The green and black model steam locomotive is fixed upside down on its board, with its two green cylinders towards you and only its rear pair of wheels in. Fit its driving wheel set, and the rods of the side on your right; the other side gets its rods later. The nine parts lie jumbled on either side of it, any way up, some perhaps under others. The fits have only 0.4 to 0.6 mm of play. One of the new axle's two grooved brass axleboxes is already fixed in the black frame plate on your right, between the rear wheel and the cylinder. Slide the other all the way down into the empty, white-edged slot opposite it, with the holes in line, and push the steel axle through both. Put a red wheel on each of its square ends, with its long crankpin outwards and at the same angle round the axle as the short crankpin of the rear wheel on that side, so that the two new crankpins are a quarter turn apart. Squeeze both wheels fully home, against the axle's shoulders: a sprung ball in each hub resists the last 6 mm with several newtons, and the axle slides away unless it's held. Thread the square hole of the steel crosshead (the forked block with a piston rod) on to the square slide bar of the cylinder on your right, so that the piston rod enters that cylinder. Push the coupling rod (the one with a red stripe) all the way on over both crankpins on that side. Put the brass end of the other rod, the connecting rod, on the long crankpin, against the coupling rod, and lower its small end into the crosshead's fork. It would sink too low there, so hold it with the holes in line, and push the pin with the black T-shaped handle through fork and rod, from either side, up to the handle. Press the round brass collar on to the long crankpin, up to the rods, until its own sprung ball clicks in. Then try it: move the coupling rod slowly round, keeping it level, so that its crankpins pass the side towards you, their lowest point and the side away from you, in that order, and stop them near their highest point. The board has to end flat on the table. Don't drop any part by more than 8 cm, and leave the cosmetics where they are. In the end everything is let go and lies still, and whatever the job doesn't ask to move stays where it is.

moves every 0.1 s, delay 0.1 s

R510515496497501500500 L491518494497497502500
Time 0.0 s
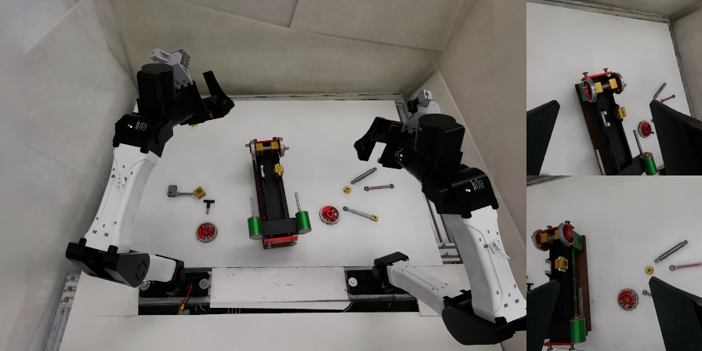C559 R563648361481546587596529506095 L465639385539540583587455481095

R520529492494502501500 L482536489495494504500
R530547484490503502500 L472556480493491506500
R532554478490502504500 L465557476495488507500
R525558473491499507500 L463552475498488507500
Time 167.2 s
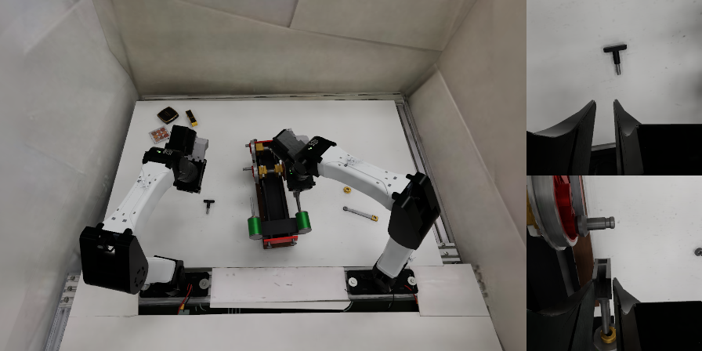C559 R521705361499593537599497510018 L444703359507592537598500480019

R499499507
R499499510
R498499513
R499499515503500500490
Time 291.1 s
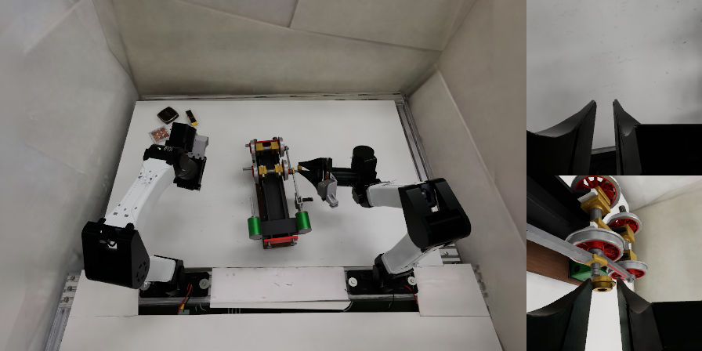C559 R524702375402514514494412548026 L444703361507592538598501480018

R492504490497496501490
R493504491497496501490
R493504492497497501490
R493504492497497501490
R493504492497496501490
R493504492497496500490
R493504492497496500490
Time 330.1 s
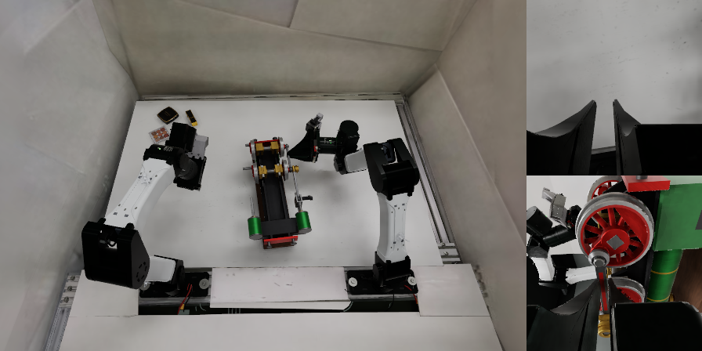C559 R516702392400500505500600497009 L444703361507592538598501480018

R496500496
R496500497
R497500497
R498499498
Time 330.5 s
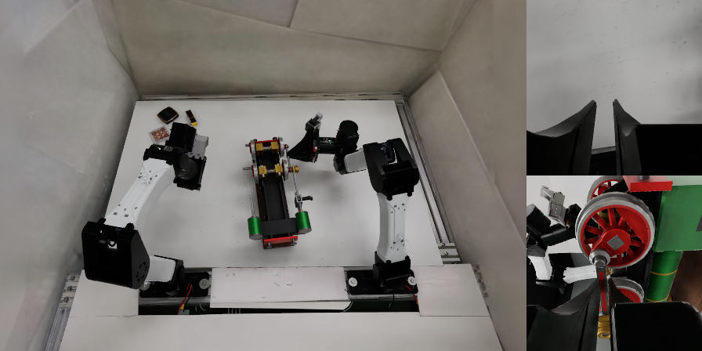C559 R515702392400500505500600499009 L444703361507592538598501480018

R497499498
R498499499
R500499500
R499499501
R499498501
R499497503
R499496504
R499495505
R499495506
R499494507
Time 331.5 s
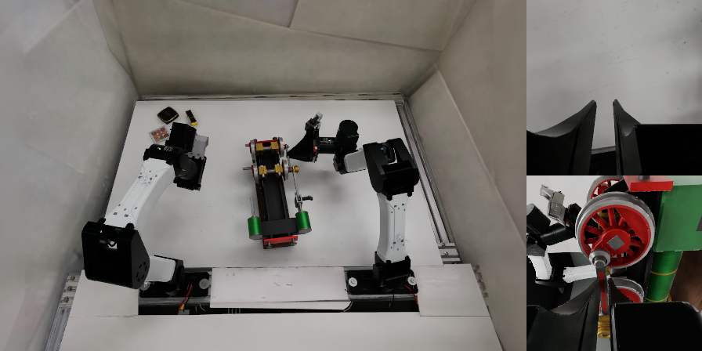C559 R515702392400501504501600499009 L444703361507592538598501480018

R499494509
R499494510
R498493511
R498494511
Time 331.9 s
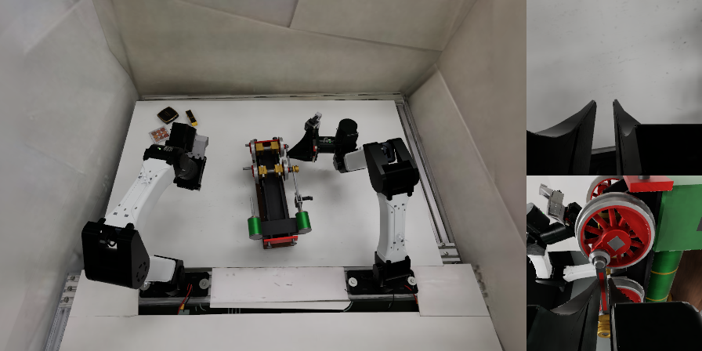C559 R515702392400501503501600499009 L444703361507592538598501480018

R499494511
R499494511
R499494511
R499494511
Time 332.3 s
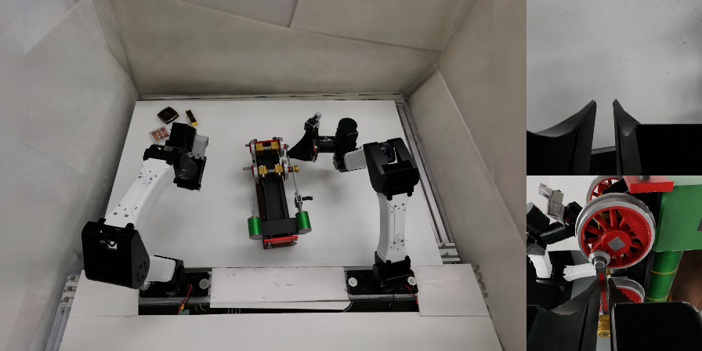C559 R515702392400501502501600498009 L444703361507592538598501480018

R499494511
R499494510501502502500
R499495509501502502500
R499495509502502502500
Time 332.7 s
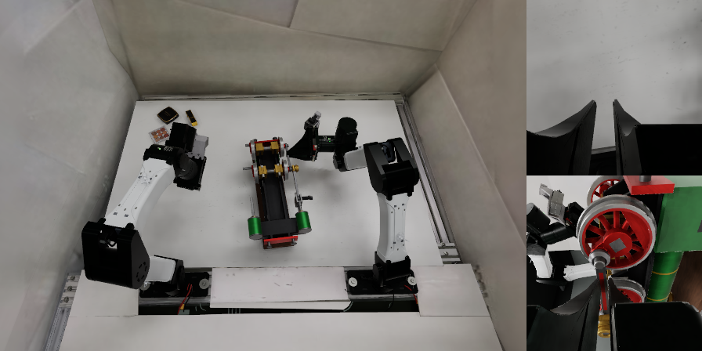C559 R515702393400501502501600498009 L444703361507592538598501480018

R499495510502502501500
R499495510502502501500
R499496511501502501500
R499496512501502501500
R499495512502502502500
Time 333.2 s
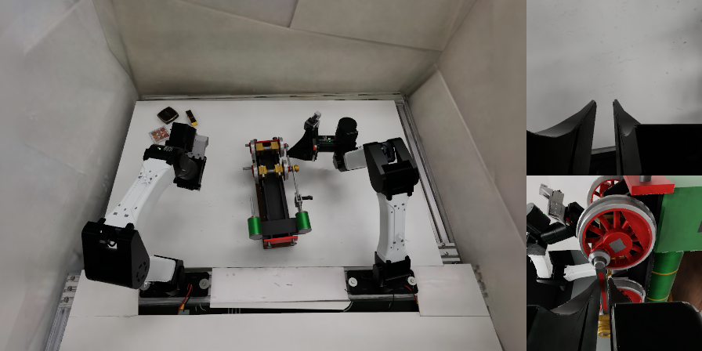C559 R515702393400501502501600498009 L444703361507592538598501480018

R499496514502502502500
R499496515502503501500
R499496516501503501500
R499497516501504501500
